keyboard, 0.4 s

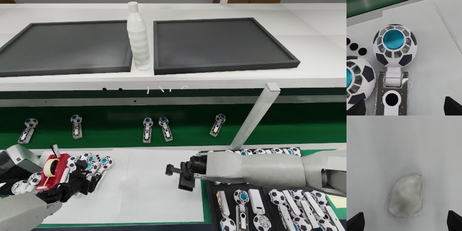R 46 798 240, -26 97 4, 15 0 99, 75. L -386 763 250, 24 71 67, 94 -1 -34, 70. Base. Camera 862, 0 78 63, 100 0 0

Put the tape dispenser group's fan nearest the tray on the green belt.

R> d1 f13 w6 q3 l3 L> a16 f7 s18
